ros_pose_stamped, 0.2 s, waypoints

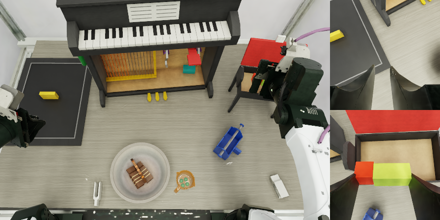R 397 -365 230, 86 -13 -49, -17 -99 -3, 75. L 258 289 247, 79 -36 -50, -41 -91 0, 26. Camera 12 -44 826, 43 -2 -90, 0 -100 2
right_pose: {position: {x: 0.3969, y: -0.3651, z: 0.2298}, orientation: {x: 0.861, y: -0.080, z: 0.502, w: 0.030}}
right_gripper: {position: 0.0750}
left_pose: {position: {x: 0.2582, y: 0.2890, z: 0.2475}, orientation: {x: 0.846, y: -0.184, z: 0.489, w: 0.104}}
left_gripper: {position: 0.0258}

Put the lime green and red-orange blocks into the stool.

right_pose: {position: {x: 0.4045, y: -0.3732, z: 0.2284}, orientation: {x: 0.876, y: -0.066, z: 0.477, w: 0.029}}
right_gripper: {position: 0.0559}
left_pose: {position: {x: 0.2582, y: 0.2890, z: 0.2476}, orientation: {x: 0.846, y: -0.184, z: 0.490, w: 0.104}}
left_gripper: {position: 0.0259}
